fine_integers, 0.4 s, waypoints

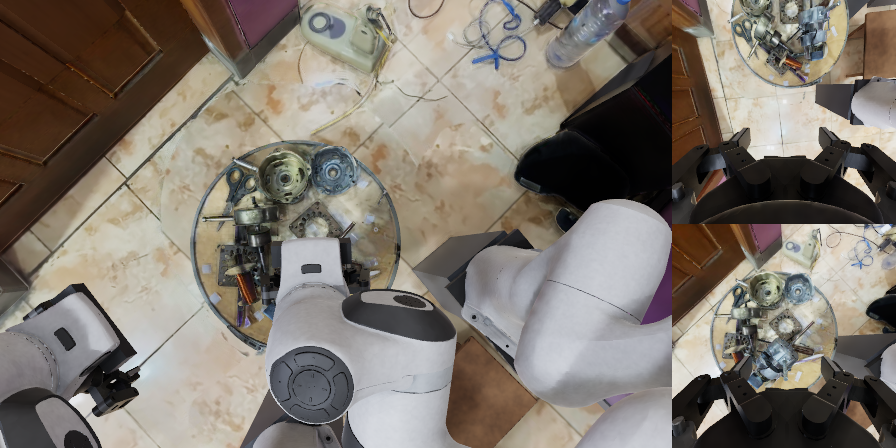R 235 -14 228, 21 -14 -97, -60 -80 -2, 85. L 328 240 321, -2 -1 -100, -100 1 2, 85. Camera 237 -54 982, 4 -3 -100, -64 -77 0
23517,-1376,22813,28967,-9634,3826,8500,32816,23953,32150,21961,-22100,-91,8492

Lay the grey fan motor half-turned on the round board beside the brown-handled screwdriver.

19134,1328,19466,29961,-5910,4266,8500,32816,23953,32150,21961,-22100,-91,8492
